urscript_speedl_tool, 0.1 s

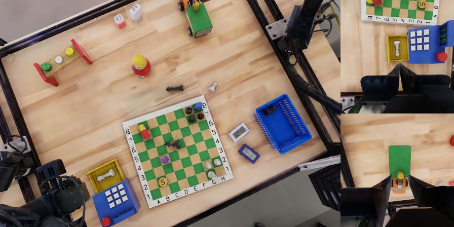R 79 599 407, 6 98 -16, -95 1 -32, 36. L -243 607 -138, 23 97 11, 40 1 -92, 0. Camera 704, 0 99 11, 100 0 0

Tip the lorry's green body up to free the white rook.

speedl(in_tool([0.000, 0.000, 0.023, 0.00, 0.00, 0.00]), a=5) # right
rq_move(140) # right
speedl(in_tool([0.000, 0.000, 0.000, 0.00, 0.00, 0.00]), a=5) # left
rq_move(255) # left
